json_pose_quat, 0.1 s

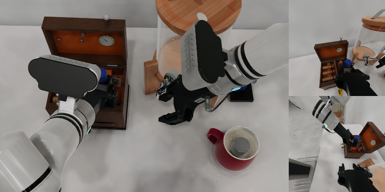R 372 -47 178, 4 54 -84, 100 -7 0, 40. L 423 84 174, 70 -17 -69, -27 -96 -4, 36. Camera 111 6 768, 44 -2 -90, -4 -100 0
{"right": {"position": [0.372, -0.047, 0.178], "rotation": [0.192, -0.703, -0.654, -0.205], "gripper": 0.040}, "left": {"position": [0.423, 0.084, 0.174], "rotation": [0.035, 0.911, -0.133, 0.389], "gripper": 0.036}}

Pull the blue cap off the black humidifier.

{"left": {"position": [0.401, 0.058, 0.162], "rotation": [0.059, 0.902, -0.165, 0.394], "gripper": 0.015}}
